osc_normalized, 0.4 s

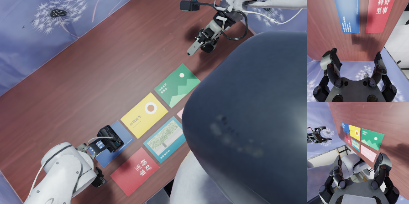R 326 -215 154, -1 77 -64, 1 -64 -77, 102. L 270 247 156, 0 0 -100, -100 1 0, 102. Camera 171 98 1064, 13 -12 -98, -67 -74 0

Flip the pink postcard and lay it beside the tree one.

[0.000, 0.000, 0.000, 0.000, 0.000, 0.000, -0.70, 0.031, 0.131, 0.044, 0.000, 0.000, 0.000, -0.69]
